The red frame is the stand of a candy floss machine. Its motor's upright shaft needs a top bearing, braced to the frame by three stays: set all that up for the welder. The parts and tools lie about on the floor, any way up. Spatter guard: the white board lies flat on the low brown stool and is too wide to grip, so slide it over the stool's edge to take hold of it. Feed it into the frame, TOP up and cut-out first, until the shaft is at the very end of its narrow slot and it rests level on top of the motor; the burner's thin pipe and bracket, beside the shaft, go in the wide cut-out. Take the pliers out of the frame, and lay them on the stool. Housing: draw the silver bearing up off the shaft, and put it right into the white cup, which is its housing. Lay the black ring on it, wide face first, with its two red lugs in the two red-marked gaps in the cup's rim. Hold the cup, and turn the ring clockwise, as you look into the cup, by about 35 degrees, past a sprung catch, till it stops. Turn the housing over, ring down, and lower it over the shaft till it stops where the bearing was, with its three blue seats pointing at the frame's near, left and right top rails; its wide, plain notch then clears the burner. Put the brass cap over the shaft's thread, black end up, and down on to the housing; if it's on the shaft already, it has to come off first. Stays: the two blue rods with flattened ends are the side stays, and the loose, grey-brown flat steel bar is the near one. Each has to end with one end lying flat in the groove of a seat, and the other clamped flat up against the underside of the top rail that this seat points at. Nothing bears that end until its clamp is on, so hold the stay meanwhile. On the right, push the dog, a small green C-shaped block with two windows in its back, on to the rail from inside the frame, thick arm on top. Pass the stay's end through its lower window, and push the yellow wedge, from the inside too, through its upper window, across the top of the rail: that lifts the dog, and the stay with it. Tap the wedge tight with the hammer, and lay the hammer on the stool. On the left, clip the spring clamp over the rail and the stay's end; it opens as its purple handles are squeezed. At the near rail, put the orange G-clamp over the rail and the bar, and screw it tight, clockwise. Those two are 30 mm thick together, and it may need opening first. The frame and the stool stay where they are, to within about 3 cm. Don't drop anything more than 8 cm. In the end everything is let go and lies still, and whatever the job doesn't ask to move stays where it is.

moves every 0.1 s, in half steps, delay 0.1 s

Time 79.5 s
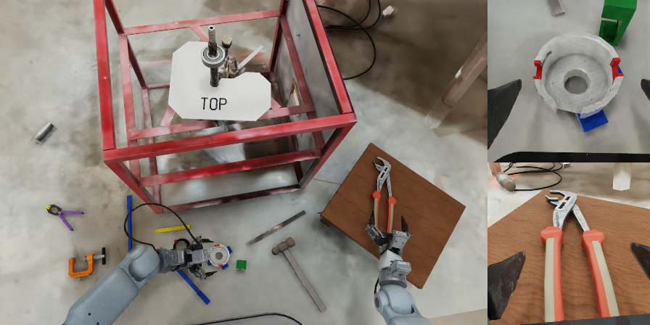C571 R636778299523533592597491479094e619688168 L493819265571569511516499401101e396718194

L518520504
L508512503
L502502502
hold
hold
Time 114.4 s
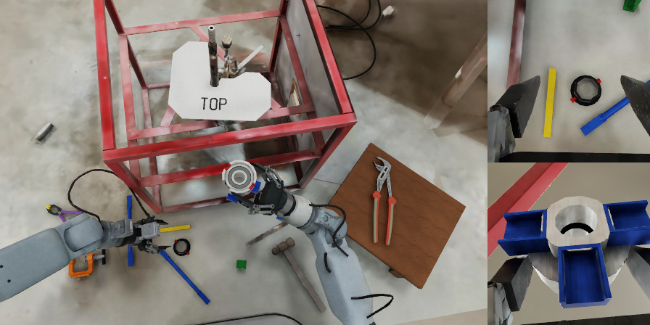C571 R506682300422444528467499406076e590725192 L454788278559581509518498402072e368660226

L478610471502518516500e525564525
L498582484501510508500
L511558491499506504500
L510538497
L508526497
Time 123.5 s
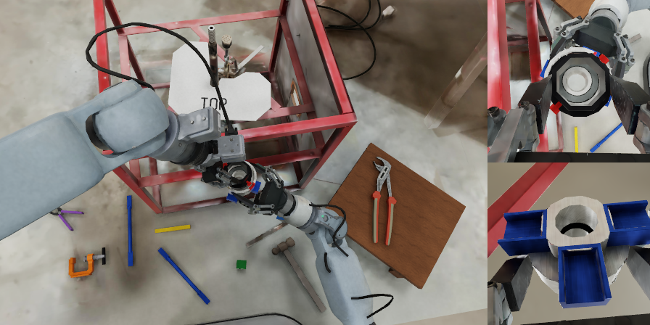C571 R506682300422444528467499406076e590725192 L508674299551586505509500400048e399593241

L502518498e515480492
L496510499
hold
hold
hold
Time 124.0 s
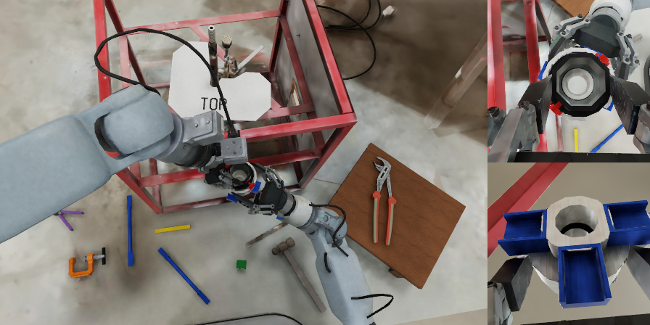C571 R506682300422444528467499406076e590725192 L509677299551586504509499400048e402591241

L500504500
L500510500
L500512498e520474486
L500514498e526466483
L494514501502498502490
L494516501
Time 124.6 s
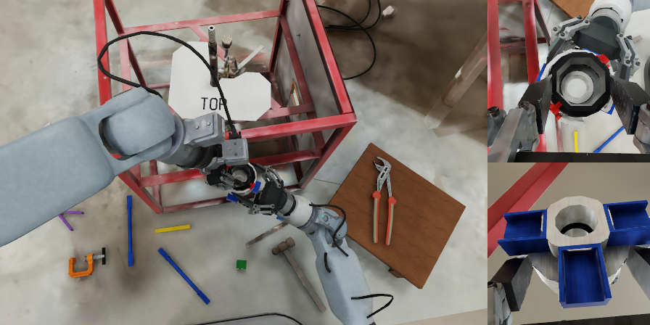C571 R506683300422444528467499406076e590725192 L510678299552585505509500400048e404588239

L500500500
L500500500
hold
hold
hold
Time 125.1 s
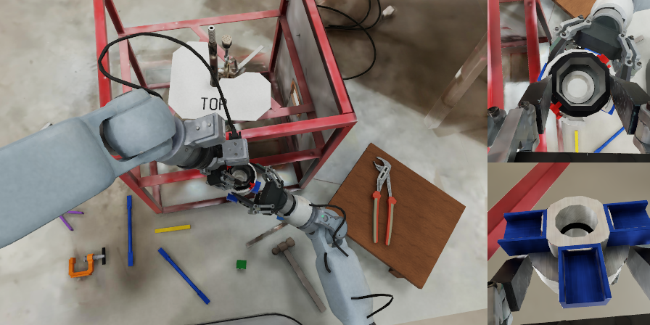C571 R506683300422444528467499406076e590725192 L510678299552585505510500400048e405587239

L498506500
L498510500
L496512499e517480490
L494516499e522476487
L500500500500500500490
R499498496 L500500500
R499498496
hold
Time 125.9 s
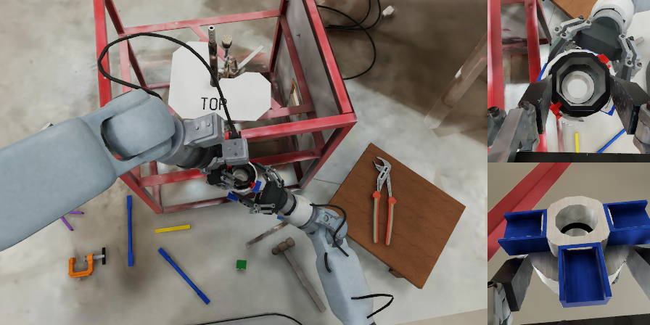C571 R506683300422444529466499406076e590725192 L510678299553585505510500400048e408584237

hold
L496498499
L492494497
L490492497500500502490e517478480
L490492499e523472477
R501508506 L494494501
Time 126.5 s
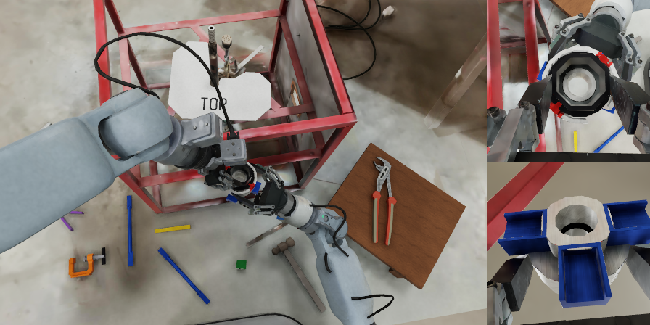C571 R506682299422443527467500406076e590725192 L509678299552585504509499400048e409582236

R501508506 L496496501
R501506506
R501506506
R501506506
R501506506
R501506506
R501506504
R500504502
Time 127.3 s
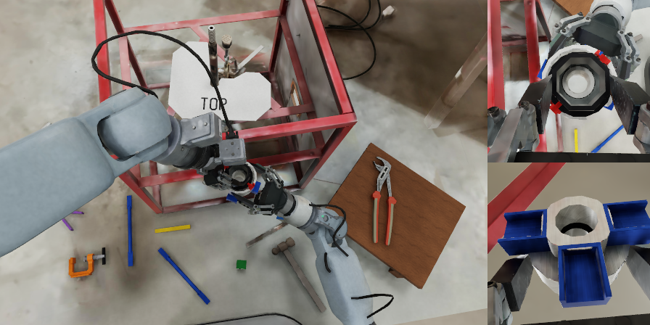C571 R506682300422443527467499406076e590725192 L508677299552585505510500400048e411580234

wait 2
L500504500
L500508500
L500512500e514492498
L500516500e516490498
L498516500
L496516499
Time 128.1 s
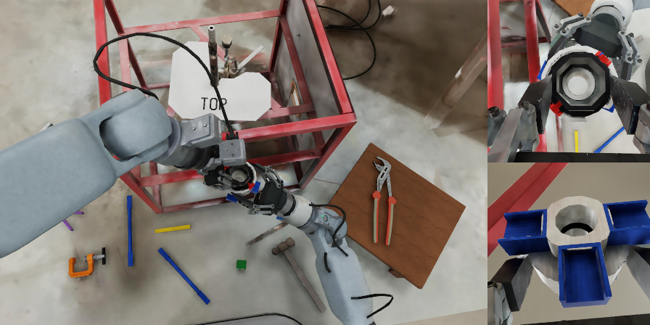C571 R505682300422444528467499406076e590725192 L509679299553585505509500400048e412579234

L498516500
L498518500
L498514500
L498510498
L498506500
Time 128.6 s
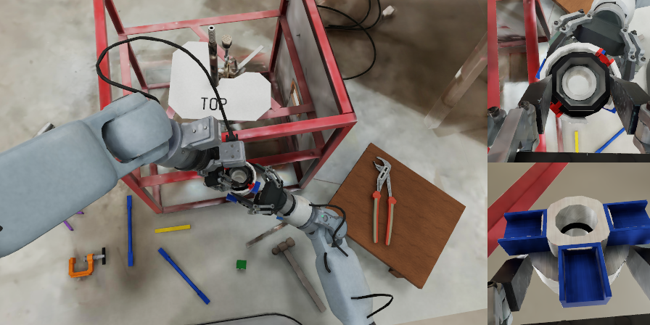C571 R505682300422444528467499406076e590725192 L509681299553585505510500400048e412580235

L498506500
L498506500
L498506500
L498506500
L498504500
L498504500
L498504500
L498504500
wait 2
L498504498
L498506498
L498506498500510502490
L498504498500522502490
L498504500500532502490
L498502500500536500490
L498502502498536500490e498532544
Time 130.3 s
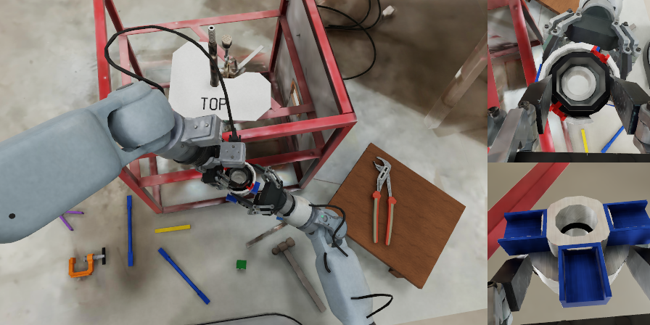C571 R505683300422444528467499406076e590725192 L509681298552585496491501400048e414582239

L498502502498536502490e498536546
R504498502 L500502502500536500490
R504498502 L500502502500536500490
L500502502500532500490
L498502502500528500490e506530535
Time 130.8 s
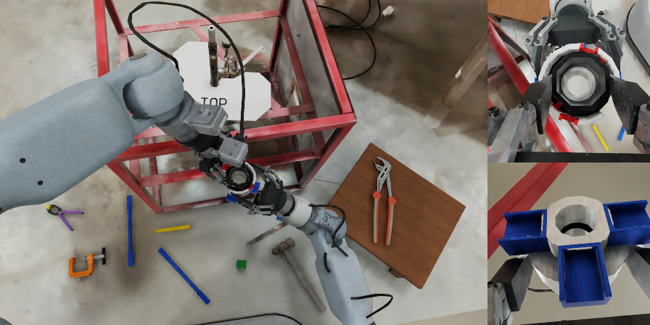C571 R505683300422444528467499406076e590725192 L509681298548585479459501409048e416588249

L498502502500524500490e502532533
L500502502500522500490
L498504502500512502490
L496504498
R499498496 L495502495
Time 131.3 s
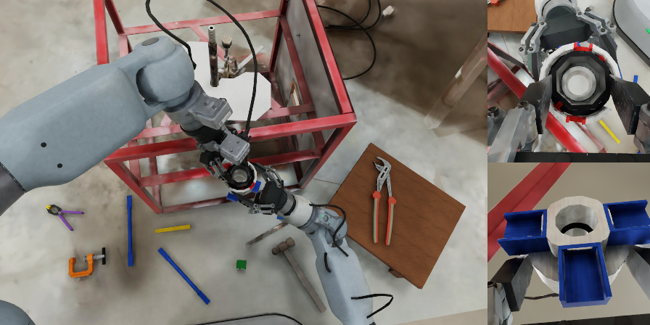C571 R506683300422444528466499406076e590725192 L509681298544585472445501417048e418593254

R499498496 L495502495
R498498498 L495504495
R498498498 L495504495
R499498496 L494502497
R499498496 L494502497
L495502495500502502517
L495502495500502502517
L494482497500502502514
R496510501 L500458500
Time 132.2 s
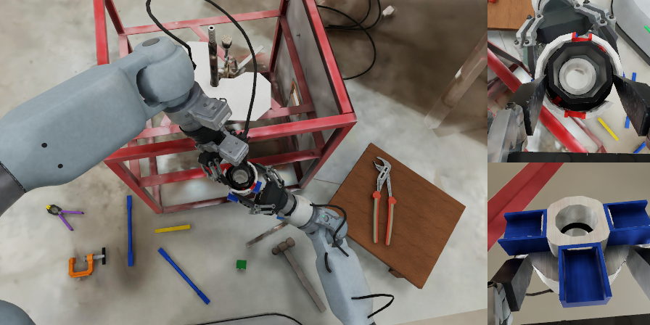C571 R506681299423443527467499406076e590725192 L508682298543586471444500417060e418593254

R498510504 L495438505e489496491
R498508502 L492426515e487498490
R498508502 L496448514
R498508502 L501478508
R498508502 L502490500
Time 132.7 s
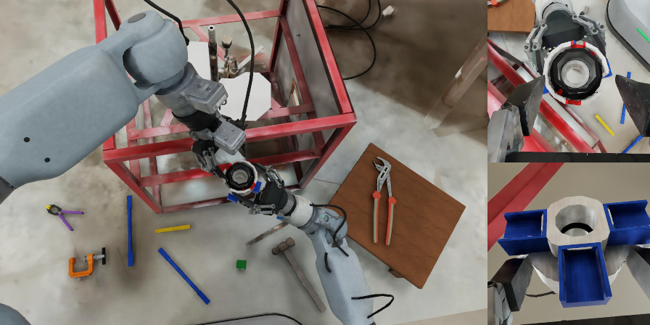C571 R506681300423443528467499406076e590725192 L506671299542586471444499417063e417592253

R498508502 L502492500
R498508502 L502492500
R498506502 L502492500
R498504500 L502492500
L502492500
L502494500
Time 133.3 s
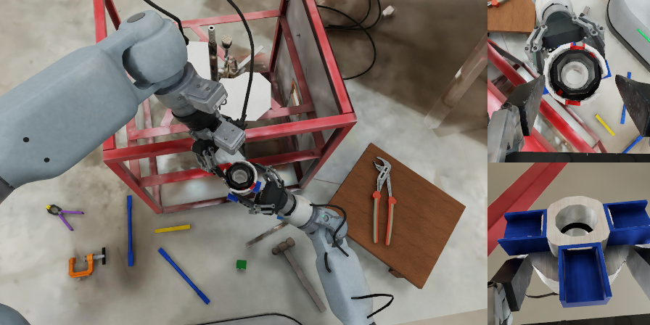C571 R506682300422443528467499406076e590725192 L506671299542586471444500417063e417592253

L502496498
hold
hold
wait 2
L489496493502506496494
L476496483505510493494
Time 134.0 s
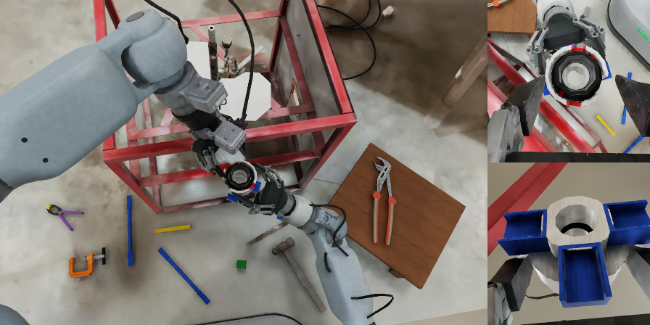C571 R506682300422443528467499406076e591725192 L506670299543586471443501418062e415592252

R504490497494494501490 L457496470509518489495
R509482493490490503490 L447496461512526485500
R518456484481478506490 L434508451516534484500
R525440477473468509490 L424520446518538484500
R526426473469464508490 L419544443518544486500
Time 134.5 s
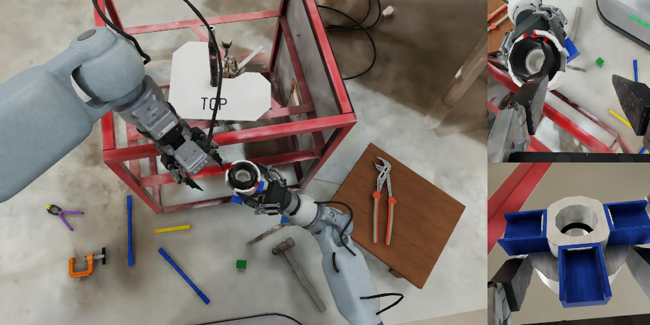C571 R508678298421444526479485403076e596722193 L492670291547584471428517433057e400596244

R523424475465462508490 L416564447520548488500
R519422478467462508490 L426592450521546495500
R514426482467464508490e556462533 L435608453524542501500
R509430489471468506490e550464537 L451616457524536505500
R503436490475470505490 L464614465523528507500e449578487
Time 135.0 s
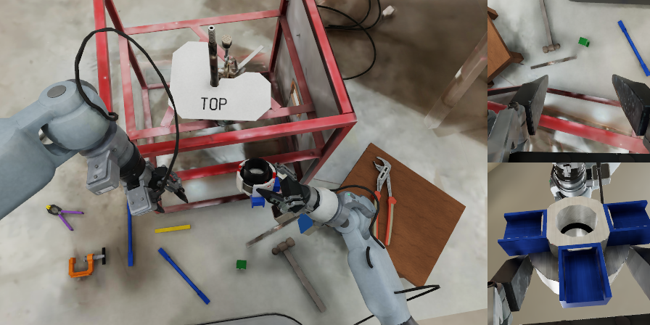C571 R513660294418445518513453413076e609714198 L472690281538589474409531472057e383608235

R499440494475472505490 L473612474523524507500e452586494
R496440498475474505490 L482610482522522503500
R494442499475474505490 L479608487520520505500
R490444501475474505490e551444555 L474608495520518505500
R485446504475476505490e559430560 L472604500520516505500e470586484
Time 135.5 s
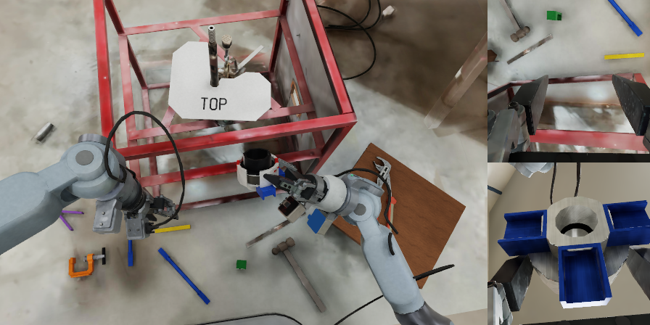C571 R512646294417445512535433434076e616708208 L463719280528595490404528498057e374625232

R479450505475476505490 L467604502520514505500e473586478
R477450507473476505490 L463600507518512502500
R476446511473476505490e530444562 L455600508516510504500
R474446513471476504490e530436566 L440598512515508506500
R472452517469476502490 L432596511515508506500
